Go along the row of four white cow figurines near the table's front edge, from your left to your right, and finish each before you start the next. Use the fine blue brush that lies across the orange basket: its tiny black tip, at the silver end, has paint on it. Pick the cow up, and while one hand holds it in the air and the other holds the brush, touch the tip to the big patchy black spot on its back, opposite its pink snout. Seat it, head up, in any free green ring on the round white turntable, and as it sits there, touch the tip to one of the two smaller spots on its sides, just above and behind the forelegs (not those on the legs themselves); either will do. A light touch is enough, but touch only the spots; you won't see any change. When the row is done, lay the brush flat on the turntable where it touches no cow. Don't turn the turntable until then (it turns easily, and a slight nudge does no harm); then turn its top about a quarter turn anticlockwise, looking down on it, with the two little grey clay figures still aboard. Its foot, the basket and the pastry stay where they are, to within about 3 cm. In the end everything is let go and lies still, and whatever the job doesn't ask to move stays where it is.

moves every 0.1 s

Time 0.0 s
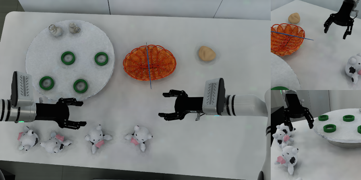C573 R521707300417554513523510597063e575646240 L458701291581558508524479405063e418644241

R500485500 L494500498503505506500
R500469500 L488500497506509511500
R500459500499501499463 L482499495509513516500
R501456500498502497463 L478500494510516519500
R505479502494506492474 L478500494510518519500
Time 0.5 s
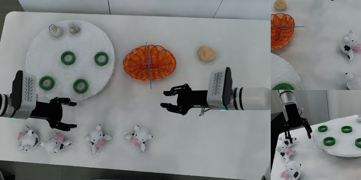C573 R521690300420558514527514595030e576646238 L451701289566576502506497400063e418644241

R508503505490510488493 L477500494509518519500
R510520507487513484500e503497503 L477499495508518519500e488495499
R508523510487516483500e501496507 L477499495507519519500e486493499
R511524514489519482500 L475498495506520518500
R511523516490520483500 L475498494504521518500
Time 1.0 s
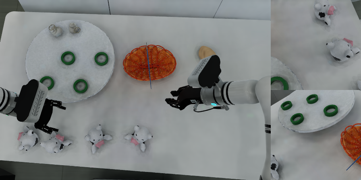C573 R527700305444581517559525577027e575646240 L439701287537593495470507405063e413641242

R507520519493522485500 L476498496503521518500
R505517522497524487500 L476498496502522518500
R499513524502526491500e487506496 L476497496501522517500e487486509
R497511525504528494500e488507492 L476497497500522517500e486484510
R491508526507527500500 L475497498498522516500
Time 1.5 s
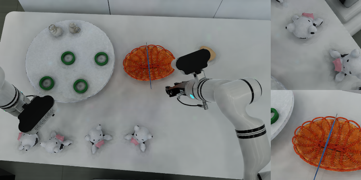C573 R529708317471589536591515538027e568648239 L427701284504599489434494425063e409636247

R485504526510527505500 L476496498496523516500
R474500521510524514500 L476496497495522516500
R468498517510520520500e497509475 L477496497495522516500
R473497513508515519500e507505481 L481497497495518513500e496485512
R480498509506511516500 L485497498496515510500e494484511
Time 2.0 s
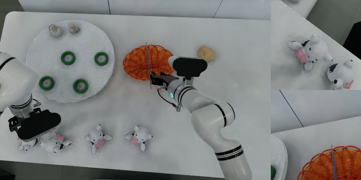C573 R517707327468573561593535507027e562653229 L416700282473595485416469455063e409630253

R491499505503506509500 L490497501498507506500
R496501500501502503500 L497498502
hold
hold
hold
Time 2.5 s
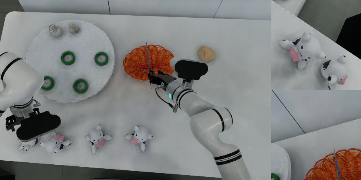C573 R515707328466570563592540505027e562653227 L415699282469594485416466459063e409628254

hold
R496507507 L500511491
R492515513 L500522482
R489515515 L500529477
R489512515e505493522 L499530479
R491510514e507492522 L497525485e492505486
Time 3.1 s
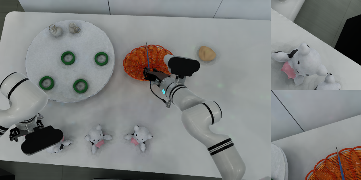C573 R511714333466570563591541504027e561651234 L414710275469594485416465459063e407634247

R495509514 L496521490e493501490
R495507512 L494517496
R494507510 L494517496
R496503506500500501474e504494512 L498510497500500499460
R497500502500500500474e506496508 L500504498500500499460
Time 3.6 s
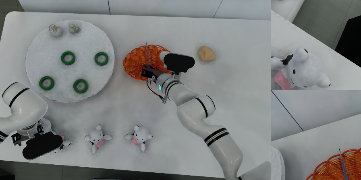C573 R509718337466570563591541503009e562649240 L412717273469594485416466459042e406635244

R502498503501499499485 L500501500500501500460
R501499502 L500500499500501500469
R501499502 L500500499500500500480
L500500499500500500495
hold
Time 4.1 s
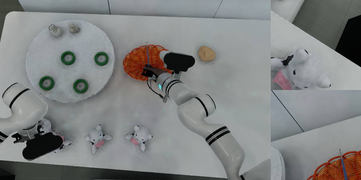C573 R510718338466570563591541504003e563648241 L412717273469594486415466459000e406634244

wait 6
L499488499500500500540
L499475499500500500540
L500467505500499500540
L504465511500500500534
L514473526501501500521
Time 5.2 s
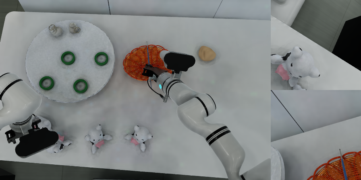C573 R510718338466570563591540504003e563648241 L413705275469594485416465459057e405630249

L521482538501500500510
L528486544e526478541
L529487545e529475540
L522489536
L517492525
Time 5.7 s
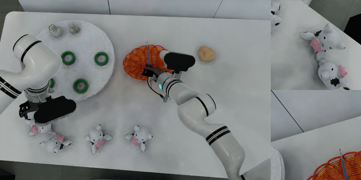C573 R510718338466570563591540504003e563648241 L423699292469594485416465458062e416622263

L510496511
L506498506
L502500501
L502500501
L502500501
L502500501
hold
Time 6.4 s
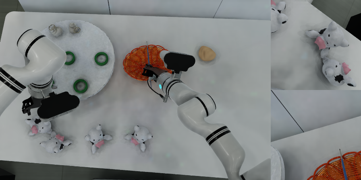C573 R510718338466570563591540504003e563648241 L426698294469594485416466458062e418621265

hold
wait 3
L497502496505495497500
L494505491510489493500
L484507484513483490500
L482508482516481489500
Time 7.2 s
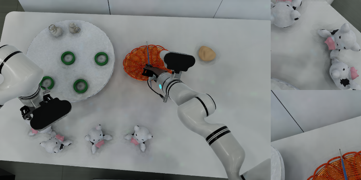C573 R510718338466570563591540504003e563648241 L425699292483599498420485441062e407626253

L480509480516479489500
L481510480516479489500
L481510480516479489500
L482510479516480488500
L482510479516479488500
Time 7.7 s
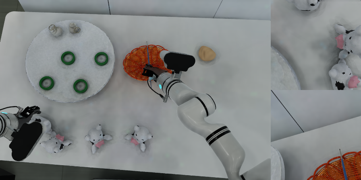C573 R510718338466570563591540504003e563648241 L418703285502597526446523419062e395634218

L483510478516479488500
L485510478516479488500
L485510478516479488500
L489508482512484490500
L492506485508487492500
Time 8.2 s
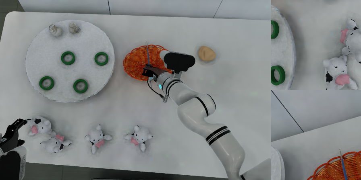C573 R510718338466570563591540504003e563648241 L411706278509585552480552417062e406635183

L497503494504493496500
L498502496501497499500
hold
L500501498
hold
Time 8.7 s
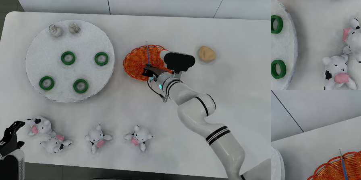C573 R510718338466570563591540504003e563648241 L410707277509584554484555418062e410636179

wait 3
L508510505
L517520511
L521524516
L519523517
L513520515
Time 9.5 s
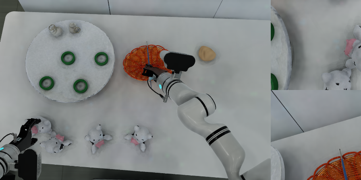C573 R510718338466570563591540504003e563648241 L417716281508584554484554418062e415642183

L508516514
L504514513
L503514512
L502507508501501500460
L501501504501500500460
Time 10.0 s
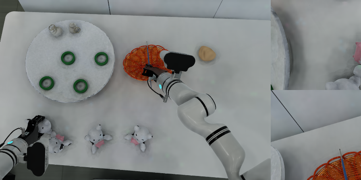C573 R510718338466570563591540504003e563648241 L419723286508583554484555418050e418645188

L501500501501500500460
L501500500500500500460
L500500500500500500460
L500500500500500500460
hold
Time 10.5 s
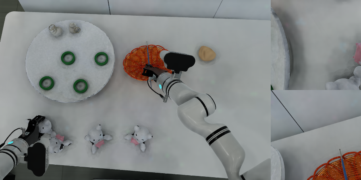C573 R510718338466570563591540504003e564648241 L419723286508583555484555418050e417645188

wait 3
R500485499 L498485503
R500470499 L495471506500500499490
R501465498501498500498 L506464507498502491490
R503470494500495498498e524490509 L520466503495505483490
R501484486501487496498e533486512 L531471502494507479490
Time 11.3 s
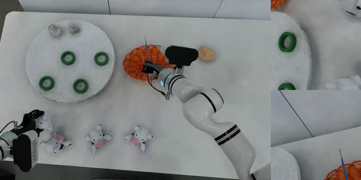C573 R508705335462570561591539511003e570646242 L425709287525583550491553416050e408642193

R501494482502481495498 L535478500493507477490
R501499474502476495498 L537481499493507476490
R500498470504472495498 L537479499494506476490
R500498469505471496498 L538479499494506476490
R500498469505471497498 L538479499494506475490
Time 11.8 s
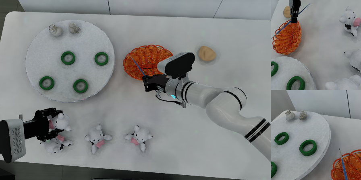C573 R506704322445571544580529553003e586637246 L442701286559572536501544410050e400639204

R499497470506472499498 L538479500494506475490
R499497470507472500498 L539479500494507475490
R498498468507472502498 L533482500495506481490
R497499466507472503498 L525485501497504486490
R496498465507473505498 L513492500499502493490
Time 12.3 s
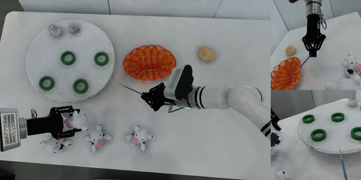C573 R504703304427566517534514593003e590633246 L458692285585548522507532405050e401641216

R494498464508473506498 L505497500
R494498467509475507498
R494498468508476508498
R485496477505484506498
R474493486502492503498
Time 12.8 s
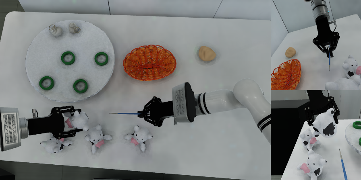C573 R500702290418558496496501600003e586636247 L458692285585548522507532405050e402642217

R470492492502496502498
R472494495
R483497497
R493499498
hold
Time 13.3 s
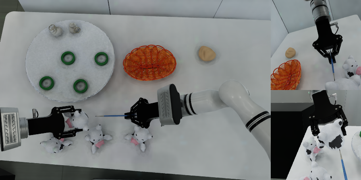C573 R491700289418557495494499600003e583637248 L459692285585548522507532405050e402642217

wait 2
R493502499
R487503498
R485501497
R488499498
R489497498
